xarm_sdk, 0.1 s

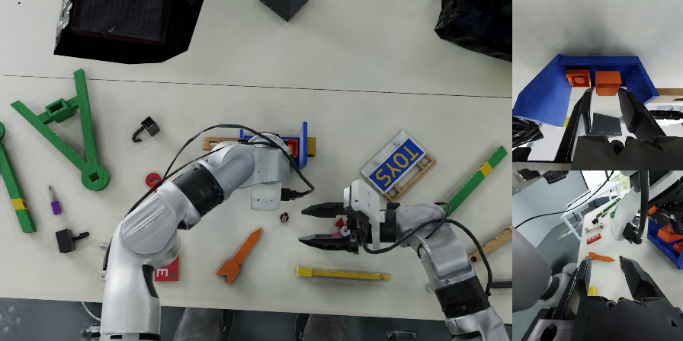R 245 -51 93, -5 96 -27, 92 -7 -39, 43. L 378 26 45, 41 3 -91, -7 100 1, 31. Camera 145 19 834, 24 2 -97, 10 -100 0
right.set_servo_cartesian([244.9, -50.8, 93.0, -125.4, -61.7, 34.8])
right.set_gripper_position(443)
left.set_servo_cartesian([377.8, 26.0, 45.1, 179.6, 24.3, -176.1])
left.set_gripper_position(320)

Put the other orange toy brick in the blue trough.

right.set_servo_cartesian([244.8, -50.9, 92.9, -125.5, -61.7, 34.9])
right.set_gripper_position(453)
left.set_servo_cartesian([377.9, 26.0, 43.0, 179.6, 24.4, -176.3])
left.set_gripper_position(0)
